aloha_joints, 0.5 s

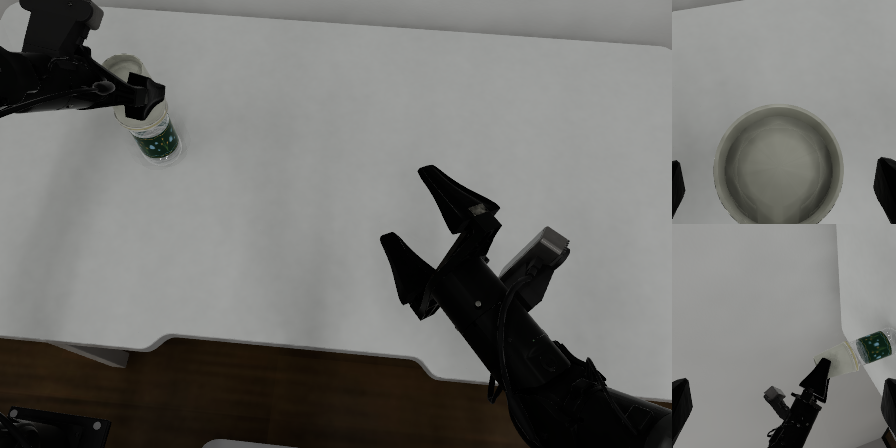R joints 52 74 -15 18 -49 99, 255 -87 235, 80 59 -13, -31 22 -92, 95. L joints 3 93 -61 -26 22 33, 434 274 178, 64 -15 -75, -21 -98 2, 95. Camera 36 -35 694, 40 4 -92, 9 -100 0
[0.047, 1.624, -1.063, -0.447, 0.380, 0.578, 0.99, 0.909, 1.286, -0.260, 0.320, -0.848, 1.725, 0.99]

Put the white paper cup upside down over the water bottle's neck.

[0.079, 1.422, -1.105, -0.303, 0.620, 0.440, 1.00, 0.909, 1.286, -0.260, 0.320, -0.848, 1.725, 1.00]
